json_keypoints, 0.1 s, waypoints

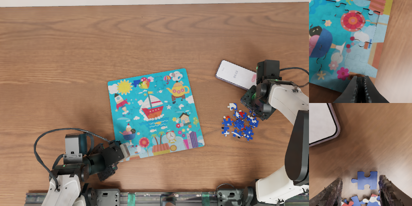R 309 -311 26, 13 -17 -98, -70 -71 3, 43. L 138 157 20, 28 -59 -75, -90 -43 0, 0. Camera 27 30 890, 33 1 -95, 0 -100 -2
{"right": {"points": [293.0, -290.0, 143.6, 331.1, -288.2, 25.5, 286.7, -332.9, 27.4]}, "left": {"points": [104.2, 228.3, 110.6, 129.0, 152.7, 20.2, 147.0, 161.3, 20.2]}}

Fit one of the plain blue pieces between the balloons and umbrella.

{"right": {"points": [291.5, -290.2, 132.7, 326.2, -287.8, 13.5, 281.9, -333.0, 16.6]}, "left": {"points": [98.5, 230.4, 104.5, 121.0, 158.7, 10.3, 139.0, 167.4, 10.1]}}
